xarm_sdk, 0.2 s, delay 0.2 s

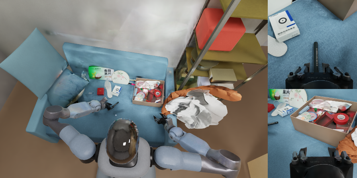R 396 -235 162, 69 37 -62, 47 -88 0, 60. L 509 199 25, 41 -35 -84, -70 -72 -4, 34. Camera -105 -42 1425, 51 2 -86, 8 -100 2
right.set_servo_cartesian([395.7, -235.0, 162.3, -179.9, -51.7, 27.9])
right.set_gripper_position(491)
left.set_servo_cartesian([509.1, 198.6, 24.6, -177.2, -32.6, -45.8])
left.set_gripper_position(276)

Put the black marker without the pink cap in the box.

right.set_servo_cartesian([395.7, -235.0, 162.3, -180.0, -51.7, 28.0])
right.set_gripper_position(495)
left.set_servo_cartesian([513.3, 194.0, 12.6, -177.5, -32.5, -45.6])
left.set_gripper_position(280)
